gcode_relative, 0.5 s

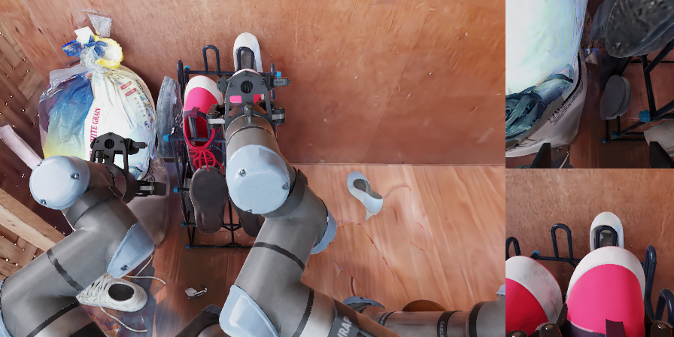R 479 30 600, 90 10 -43, 12 -99 1, 59. L 378 272 411, 48 -1 -88, -1 -100 1, 88. Camera -3 0 1065, 56 1 -83, 3 -100 0

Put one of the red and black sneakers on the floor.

T1 G91 G1 X10.5 Y-1.7 Z104.1 A0.4 B-3.0 C0.0 S18.7
